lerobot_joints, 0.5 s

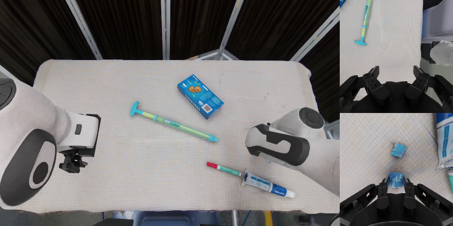R joints -14 15 -2 -144 3 160 66, 442 -380 37, 0 1 -100, -77 64 0, 36. L joints 0 -40 0 -153 -1 112 44, 332 243 309, -1 -1 -100, -100 -1 1, 85. Camera 233 3 870, 37 1 -93, 6 -100 1
{"right_j1.pos": -13.6, "right_j2.pos": 15.4, "right_j3.pos": -2.4, "right_j4.pos": -144.5, "right_j5.pos": 2.7, "right_j6.pos": 159.6, "right_j7.pos": 66.1, "right_grip.pos": 42, "left_j1.pos": -0.3, "left_j2.pos": -40.2, "left_j3.pos": -0.4, "left_j4.pos": -152.8, "left_j5.pos": -1.0, "left_j6.pos": 112.3, "left_j7.pos": 43.9, "left_grip.pos": 100}

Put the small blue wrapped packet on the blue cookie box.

{"right_j1.pos": -8.3, "right_j2.pos": 4.8, "right_j3.pos": 0.8, "right_j4.pos": -137.2, "right_j5.pos": -0.1, "right_j6.pos": 141.9, "right_j7.pos": 77.1, "right_grip.pos": 0, "left_j1.pos": -0.3, "left_j2.pos": -40.2, "left_j3.pos": -0.4, "left_j4.pos": -152.8, "left_j5.pos": -1.0, "left_j6.pos": 112.3, "left_j7.pos": 43.9, "left_grip.pos": 100}
